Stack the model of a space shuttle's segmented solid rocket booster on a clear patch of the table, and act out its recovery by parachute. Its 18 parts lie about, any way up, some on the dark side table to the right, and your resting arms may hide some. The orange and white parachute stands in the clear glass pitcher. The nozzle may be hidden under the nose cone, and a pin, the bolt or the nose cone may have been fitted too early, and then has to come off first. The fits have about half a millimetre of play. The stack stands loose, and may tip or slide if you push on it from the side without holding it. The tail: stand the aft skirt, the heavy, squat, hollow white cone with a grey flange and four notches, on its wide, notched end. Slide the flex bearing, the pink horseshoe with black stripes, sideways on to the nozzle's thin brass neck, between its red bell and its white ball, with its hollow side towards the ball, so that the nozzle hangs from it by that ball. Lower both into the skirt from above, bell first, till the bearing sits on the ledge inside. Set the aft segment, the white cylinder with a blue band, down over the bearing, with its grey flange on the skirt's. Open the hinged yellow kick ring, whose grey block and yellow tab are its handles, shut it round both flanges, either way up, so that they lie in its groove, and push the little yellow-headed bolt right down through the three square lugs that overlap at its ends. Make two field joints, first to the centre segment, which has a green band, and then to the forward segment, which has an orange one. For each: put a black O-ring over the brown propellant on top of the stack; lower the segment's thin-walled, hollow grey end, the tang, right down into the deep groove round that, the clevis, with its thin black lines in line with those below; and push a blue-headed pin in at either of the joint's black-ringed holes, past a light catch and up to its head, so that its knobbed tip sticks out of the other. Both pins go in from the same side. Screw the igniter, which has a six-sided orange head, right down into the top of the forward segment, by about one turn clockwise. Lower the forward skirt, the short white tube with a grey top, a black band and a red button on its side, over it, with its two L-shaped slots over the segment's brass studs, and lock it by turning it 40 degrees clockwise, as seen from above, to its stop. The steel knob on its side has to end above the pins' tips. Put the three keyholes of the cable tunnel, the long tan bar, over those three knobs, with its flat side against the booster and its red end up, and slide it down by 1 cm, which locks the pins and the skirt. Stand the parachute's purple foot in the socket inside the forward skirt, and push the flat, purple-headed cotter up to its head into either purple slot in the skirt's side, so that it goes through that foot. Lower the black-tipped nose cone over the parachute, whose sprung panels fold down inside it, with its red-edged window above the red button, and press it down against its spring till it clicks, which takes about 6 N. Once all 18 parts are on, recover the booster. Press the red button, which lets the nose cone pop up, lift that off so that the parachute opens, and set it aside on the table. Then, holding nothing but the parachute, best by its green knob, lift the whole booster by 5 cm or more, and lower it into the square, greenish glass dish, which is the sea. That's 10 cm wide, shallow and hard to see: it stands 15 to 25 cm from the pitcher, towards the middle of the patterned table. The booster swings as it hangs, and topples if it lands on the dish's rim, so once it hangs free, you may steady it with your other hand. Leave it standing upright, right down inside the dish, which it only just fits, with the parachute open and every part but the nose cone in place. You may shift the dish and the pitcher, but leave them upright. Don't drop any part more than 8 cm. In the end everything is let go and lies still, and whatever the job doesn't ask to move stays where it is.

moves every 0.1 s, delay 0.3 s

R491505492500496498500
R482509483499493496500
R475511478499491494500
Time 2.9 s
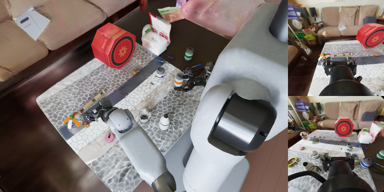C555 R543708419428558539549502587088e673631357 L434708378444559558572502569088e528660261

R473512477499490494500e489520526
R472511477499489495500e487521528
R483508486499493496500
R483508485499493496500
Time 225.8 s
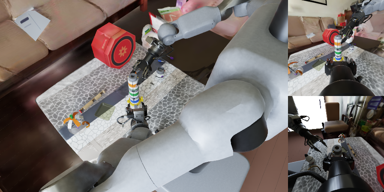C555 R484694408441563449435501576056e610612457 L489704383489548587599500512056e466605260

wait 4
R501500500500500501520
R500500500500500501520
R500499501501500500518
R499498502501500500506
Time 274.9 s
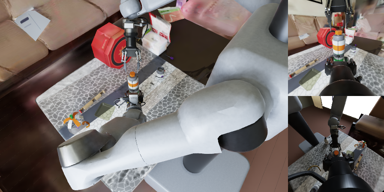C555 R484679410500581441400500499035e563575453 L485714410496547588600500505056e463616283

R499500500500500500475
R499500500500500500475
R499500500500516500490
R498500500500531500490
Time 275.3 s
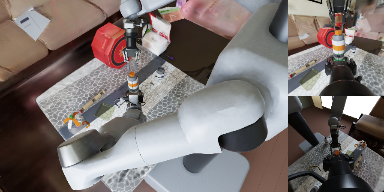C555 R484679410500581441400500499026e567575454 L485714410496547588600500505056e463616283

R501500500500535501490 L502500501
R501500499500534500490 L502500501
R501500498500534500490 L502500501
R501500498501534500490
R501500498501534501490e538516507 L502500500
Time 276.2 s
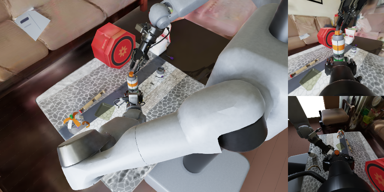C555 R483679411450581469447500585025e594578462 L485714410495547588600500505056e463616283

R502500498500534501490e484514498 L502500500
R501500498500534500490e470513496 L502500500
R500500498501533499490 L502500500
R500500498500534500490
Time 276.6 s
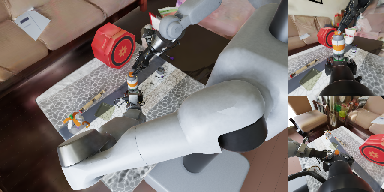C555 R484679411441581498497500600025e594587462 L485714410495547588600500505056e463616283

R499500498500535501490
R498500497500519500490
R497500497500504500490
hold
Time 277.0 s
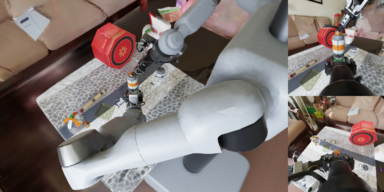C555 R484680410449581529548499588025e581594459 L485714410495547588600500505056e463616283

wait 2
R500499499
R502499498
R503499497
R503499497e497490501
R502499497499500500530e497489501
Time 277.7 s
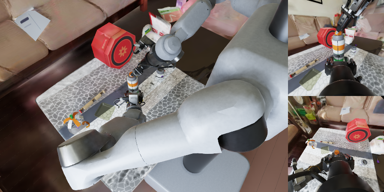C555 R484679410450581530550499587025e576596457 L485714410495547588600500505056e463616283

R501498497500499500530
R500499498500499500526
R501500499500500500509
hold
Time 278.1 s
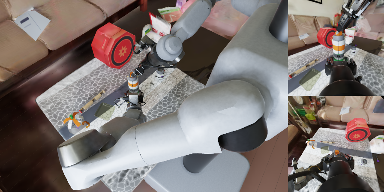C555 R485679409449581530550500587045e576594457 L485714410496547588600500505056e463616283

hold
hold
hold
R500499499500480500500
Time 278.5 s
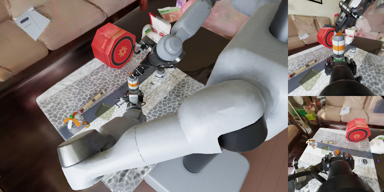C555 R484679408447581526544500590054e581591459 L485714410496547588600500505056e463616283

R500498499500460500500
R504498508501455499500
R503499505501455499500
R503500508501456499500
R503501509501454499500
R503501510501450499500e484467497
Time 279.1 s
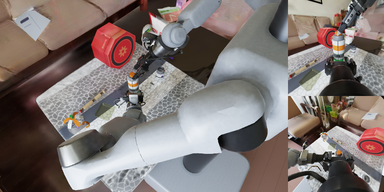C555 R484678407441580493488500599054e592583462 L485714410496547588600500505056e463616283

R504502512502447499500e467471494
R504503515503444499500e452480490
R504503517503444499500e441492486
R501503518504447499500e436504481
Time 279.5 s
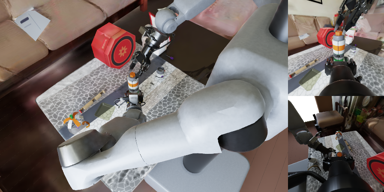C555 R485678405458579455426500568054e587574460 L485714410496547588600500505056e463616283

R494502517503454500500
R493503510501476501500
R492503509501496501500
R499502505500501500460
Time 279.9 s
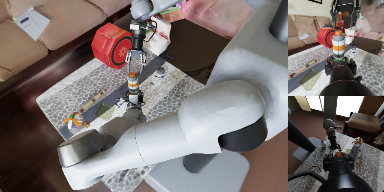C555 R488678407498580440400500504054e571572456 L485714410496547588600500505056e463616283

R500501501500501500460
R500501501500501500460
R501500501500500499475
R501500501500500499475
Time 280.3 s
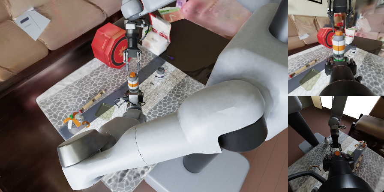C555 R485679409499581441400499500026e564575453 L485714410496547588600500505056e463616283

R501500501500500500475
R500501501500512500490
R500501501500524500490
R503500500500528499490
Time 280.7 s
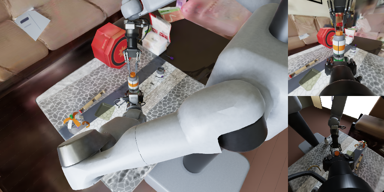C555 R485679409499581441400499500026e567574454 L485714411496547588600500505056e463616283

R503500499500528499490
R503500499500528500490
R504500499500527500490
R500500500500500500490
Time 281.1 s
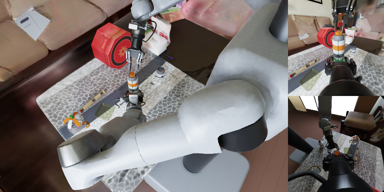C555 R484679409477581446408500538026e577573458 L485714410495547588600500505056e463616283

R500500500500500500490
R497501503500507500490
R502500501500504500490
R500501501
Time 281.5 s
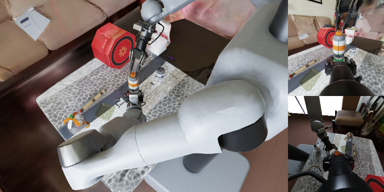C555 R484679409467581451416499554026e585573461 L485714410496547588600500505056e463616283

R500501502
R500500502500501500521
R500500502500501500521
R501501501500501500518
R501500500500500500506
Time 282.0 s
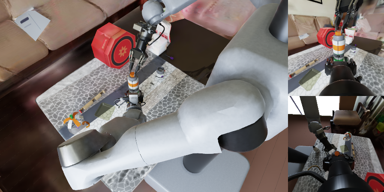C555 R484679409466580451417499556027e585573461 L485714410496547588600500505056e463616283

R501500501
hold
hold
R505487510
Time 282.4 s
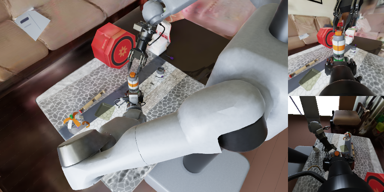C555 R484679409466580451417499556046e586573461 L485714410496547588600500505056e463616283

R511474518500501500500
R518490528500510501534
R527515530500518501534
R538536530499523500525
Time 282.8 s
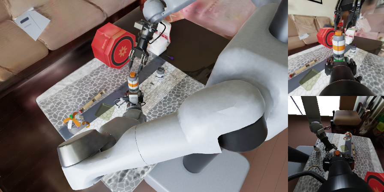C555 R487673415464580452419498558051e593573462 L485714410496547588600500505056e463616283

R538540528498525500507
R539543529498526500500
R538543530499525501500
R538543529498525501500e540522493
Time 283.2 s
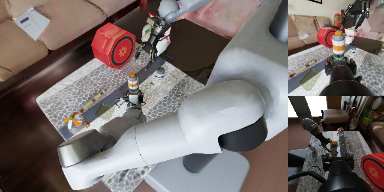C555 R498684427450579465439497579080e609575462 L485714410496547588600500505056e463616283

R538543530498526500500e534521492
R537542532499526501500
R537541532499526501500
R539543533498526501500
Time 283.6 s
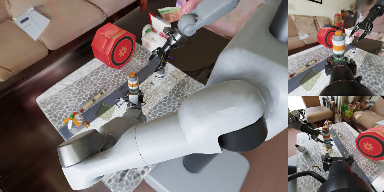C555 R514703443438578488478497597080e625584460 L485714410496547588600500505056e463616283

R539544534499526501500
R536540531500523500500
R530535525499519500500
R520524518499513500500
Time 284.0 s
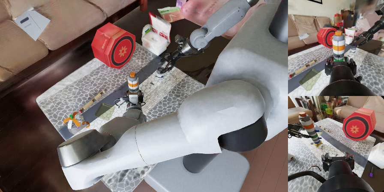C555 R526717456435575509512498599080e630590459 L485714410496547588600500505056e463616283

R515517514500509499500
R506507507500505500500
R502503502
hold
